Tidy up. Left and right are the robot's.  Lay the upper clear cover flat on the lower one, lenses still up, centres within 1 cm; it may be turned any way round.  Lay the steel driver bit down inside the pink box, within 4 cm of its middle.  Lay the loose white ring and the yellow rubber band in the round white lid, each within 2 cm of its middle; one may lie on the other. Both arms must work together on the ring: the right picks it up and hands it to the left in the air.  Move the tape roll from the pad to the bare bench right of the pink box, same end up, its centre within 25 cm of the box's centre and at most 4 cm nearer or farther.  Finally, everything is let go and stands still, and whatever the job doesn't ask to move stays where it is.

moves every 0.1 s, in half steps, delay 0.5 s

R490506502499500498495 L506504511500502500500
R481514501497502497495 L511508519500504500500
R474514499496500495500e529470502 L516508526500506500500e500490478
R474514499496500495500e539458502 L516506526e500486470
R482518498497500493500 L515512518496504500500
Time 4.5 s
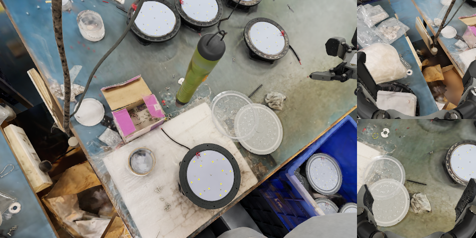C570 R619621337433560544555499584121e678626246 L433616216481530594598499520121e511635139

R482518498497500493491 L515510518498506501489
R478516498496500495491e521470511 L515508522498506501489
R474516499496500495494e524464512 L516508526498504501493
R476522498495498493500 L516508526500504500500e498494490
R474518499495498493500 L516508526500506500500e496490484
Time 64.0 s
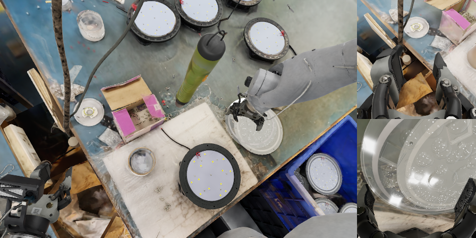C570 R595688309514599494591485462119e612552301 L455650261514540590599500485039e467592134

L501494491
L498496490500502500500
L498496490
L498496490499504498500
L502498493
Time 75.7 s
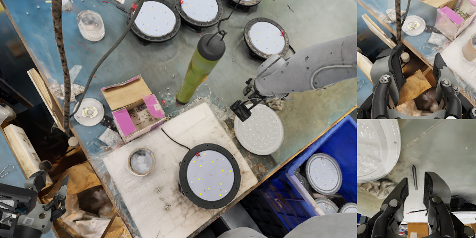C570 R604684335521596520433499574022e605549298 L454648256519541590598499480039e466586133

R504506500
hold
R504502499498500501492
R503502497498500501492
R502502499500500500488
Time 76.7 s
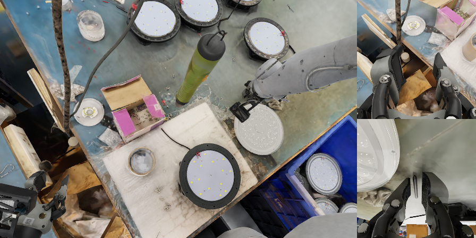C570 R606688335521596520432499573013e606553300 L454648256519541590598499480039e466586133

R498490501
R497480503
R496472506
R496470508
R498470507
R498470507
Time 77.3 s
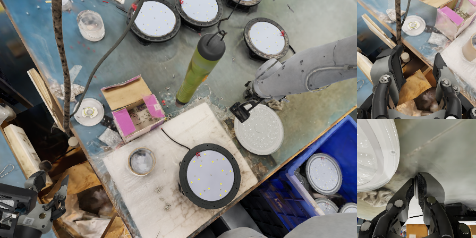C570 R606688335521596520432499573005e606553300 L454648256519541590598499480039e466586133

R500482504
R500492504
hold
hold
R492494495501502504496
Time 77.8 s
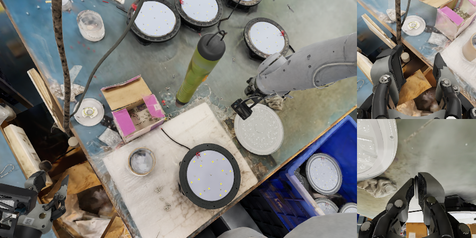C570 R605682336521596520432499573005e607549298 L454648256519541590598499480039e466586133

R482492487501504508496
R477490483502506510496
R482492485504506509496
R482492485504504509496
R481490484502504510496
R477490483502506510496
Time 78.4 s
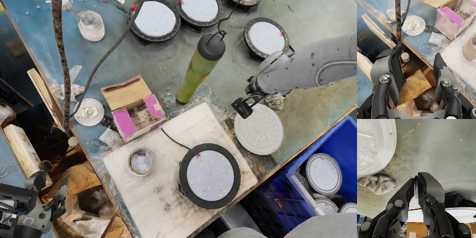C570 R603680336519596520433498574005e608546298 L454648256519541590598499480039e466586133

R477490485504506509496
R477490483504506511496e522490500
R479490484502506510496e524492502
R478492482502506510496
R477490485504506511496
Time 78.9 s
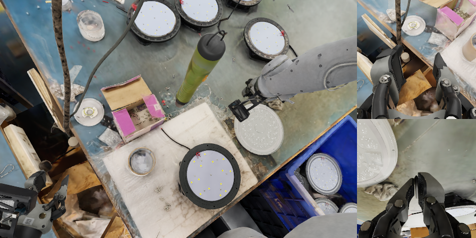C570 R598678332512597522437491577005e610543297 L454648256519541590598499480039e466586133

R478490481502504510496
R478490482502506510496
R477490485502506512496
R477490483502506512496
R482492487503504507496
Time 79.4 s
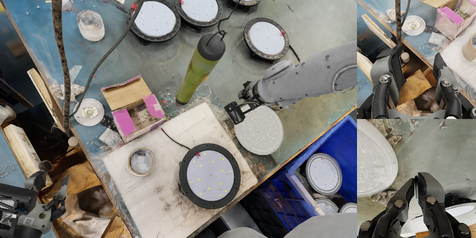C570 R592676328504597524442483580005e613541296 L454648256519541590598499480039e466586133

R484494487503504507496
R479492484504504509496e518500504
R478490481502506510496
R476490481502506510497
R477490483502506510496
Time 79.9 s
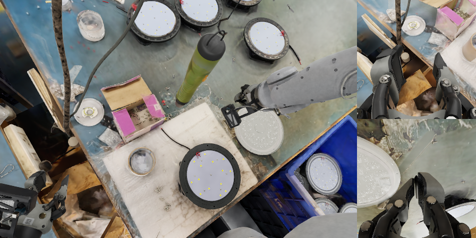C570 R587674323496596526448476582005e616539296 L454648256519541590598499480039e466586133

R477490483502506510496
R484492487503504507496
R484494487503504507496
R482492485502504510496
R478492482502504512496
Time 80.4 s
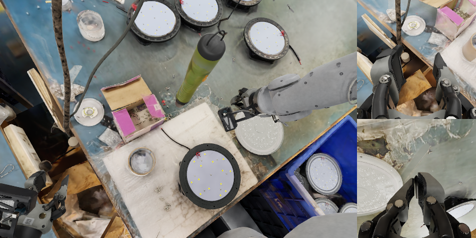C570 R582672319490595529454470583005e619539296 L454648256519541590598499480039e466586133

R476490481502506512496
R477492479502506510496
R478492481502506510497
R485496484500504506497e513510506
R484496485500504506497e512510508
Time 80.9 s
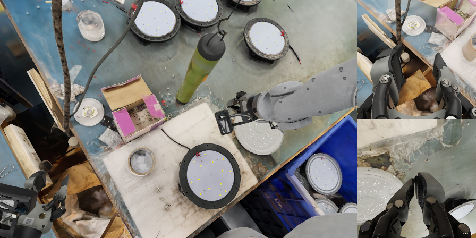C570 R577670316483593532460464584005e620539296 L454648256519541590598499480039e466586133

R479494484502506510496
R478492481502504510496
R480494480501504508497
R480494480502506510497
R480494480502506510496
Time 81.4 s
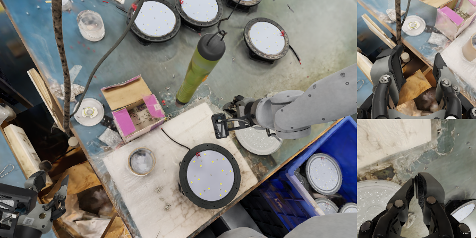C570 R571668312477591535467459585005e621540297 L454648256519541590598499480039e466586133

R482496481500504506496
R480494482500502506497
R480494482502502506496
R480496480502504506497
R477496479500504506496e495518508
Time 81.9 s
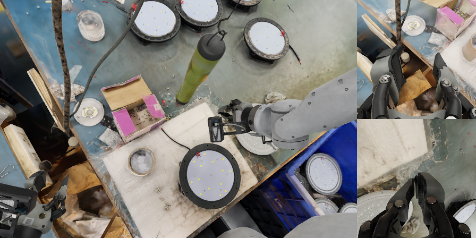C570 R566666308471588538475455586005e621542298 L454648256519541590598499480039e466586133

R477496479500502506496e496518508
R477494479501502508497
R477496479501504508497
R485498484
R485498484
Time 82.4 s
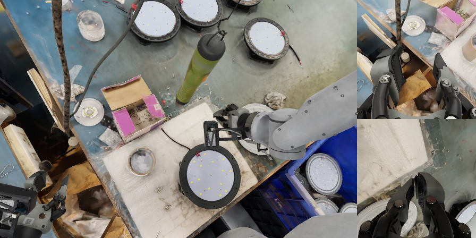C570 R560664304467585541481452586005e619544299 L454648256519541590598499480039e466586133

R481496484501502504496
R476496481502502506497
R479498478501502504497
R478496481501502504497
R477496479500502504497e489520504
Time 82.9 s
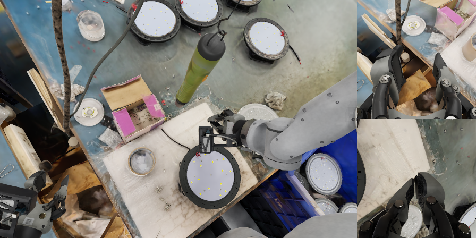C570 R555663299463583542486450586005e617547300 L454648256519541590598499480039e466586133

R476496481500502504497e489522506
R479498484500502504497
R478498487501502504497
R475498486501502504497
R473496485501502504497
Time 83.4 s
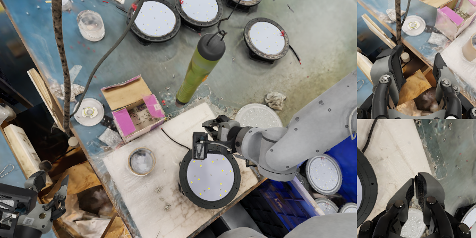C570 R550661295461581544490449585005e613549300 L454648256519541590598499480039e466586133

R475496484501502504497
R473496485501502504497
R473498485501502504497
R473496485
R480498486501500502497
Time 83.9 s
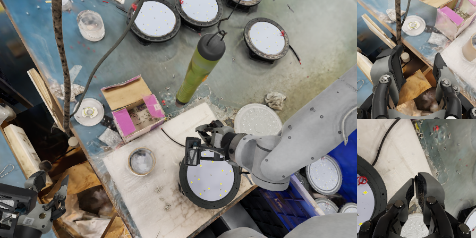C570 R544660291459579546494448585005e609553301 L454648256519541590598499480039e466586133

R478498491501502504497e509540514
R474498495e513554518
R474502493497506503497e498536507
R470500494
R470498494
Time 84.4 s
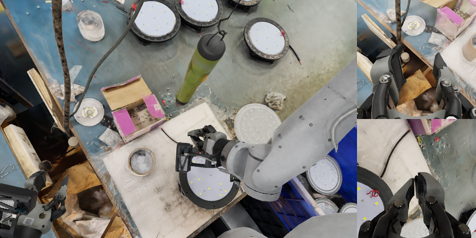C570 R538659287457577547496447585005e603556300 L454648256519541590598499480039e466586133

R470498494501500502497
R469498492
R478500493
R477500496
R472500500e494520500
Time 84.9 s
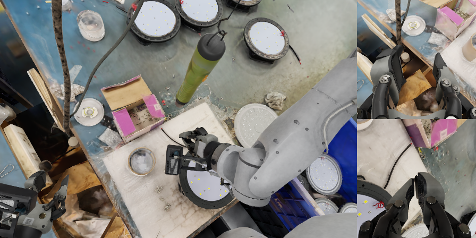C570 R532658286456576548498446584005e603564301 L454648256519541590598499480039e466586133

R468498501e494524500
R470500500
R470500500
R470498499
R470500499498502501497
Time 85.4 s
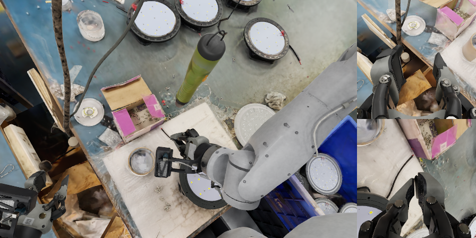C570 R525658284456576548498446584005e598565300 L454648256519541590598499480039e466586133

R472500500
R472500500
R472500500e490524497
R470500500e490526497
R470502500
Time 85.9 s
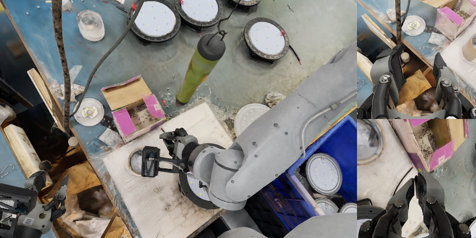C570 R517657284456576548499446584005e595569299 L454648256519541590598499480039e466586133

R469500503
R470500500
R470500500
R477500500e492520495
R479502506e495524498
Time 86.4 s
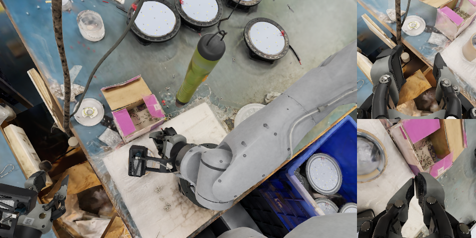C570 R510657285456576548499446584005e592572297 L454648256519541590598499480039e466586133

R476506509
R473504514
R473504512
R473506512
R473506512
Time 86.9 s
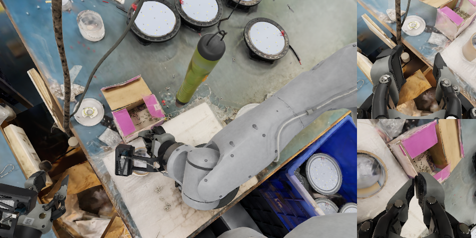C570 R503657285456576548499446584005e589575295 L454648256519541590598499480039e466586133

R484502508e497520497
R490506512e503522501
R490514519
R488516526
R488516526
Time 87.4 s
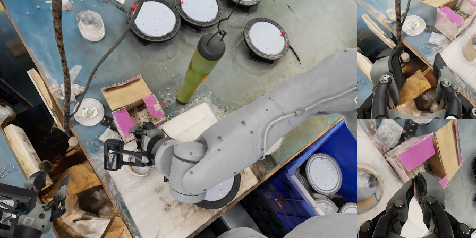C570 R497658288456576548499446584005e587578294 L454648256519541590598499480039e466586133

R489514521
R499518520
R504520518
R509522518
R507520519
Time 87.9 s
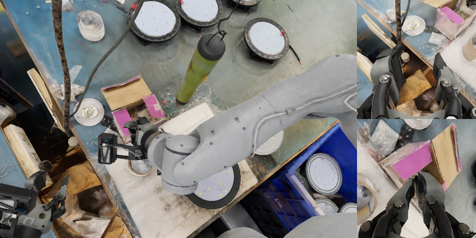C570 R493660292456576548499447585005e586582293 L454648256519541590598499480039e466586133

R506518515
R509516512
R510514509
R510514509
R509512507
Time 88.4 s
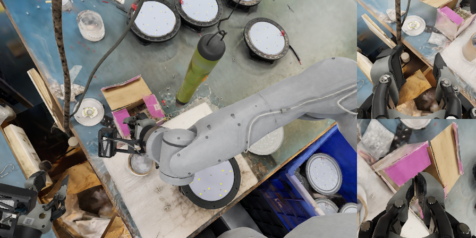C570 R493664296456576548499447585005e587584294 L454648256519541590598499480039e466586133

R508512505
R508510505
R508510505
R508508505e510514503
R508508505
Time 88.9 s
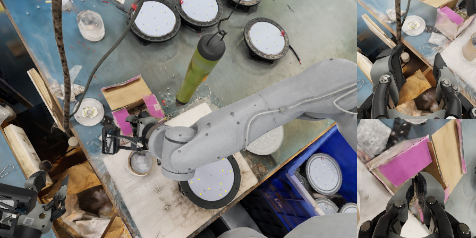C570 R494668298456576548500447585005e588586294 L454648256519541590598499480039e466586133

R510510503
R508508504
R508508504
R508508505
R508508505
